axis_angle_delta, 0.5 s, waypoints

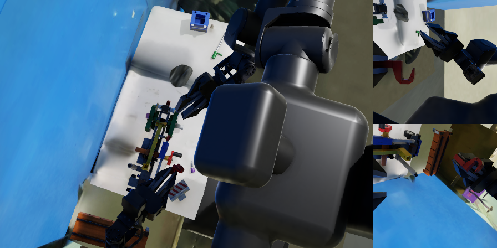R 201 -102 245, 56 77 -31, 72 -26 64, 20. L 175 80 267, -33 -87 -37, -94 31 11, 10. Camera 124 99 1150, 6 -18 -98, -95 -32 0

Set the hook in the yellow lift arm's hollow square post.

right position: 2.8 0.3 -0.4; rotation: 0.51 0.76 -0.41 13.8; gripper: 1.9
left position: 6.9 -9.3 -4.7; rotation: -0.16 -0.47 0.87 38.2; gripper: 0.0
